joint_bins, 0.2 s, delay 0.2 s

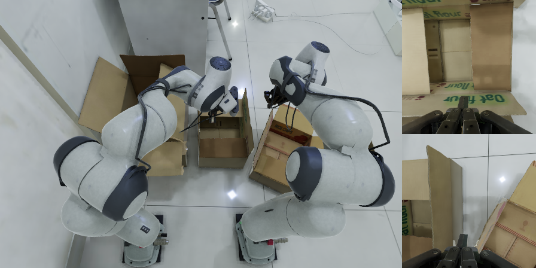R joints 21 -9 -33 -126 7 116 -12, 495 -330 301, 2 19 -98, -5 -98 -19, 0. L joints -28 -6 -9 -123 2 118 54, 424 -54 300, 3 2 -100, -100 5 -3, 1. Camera -116 20 1165, 47 -3 -88, -2 -100 2

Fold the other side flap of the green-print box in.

129 133 130 132 132 129 128 0 129 124 130 122 128 129 131 1
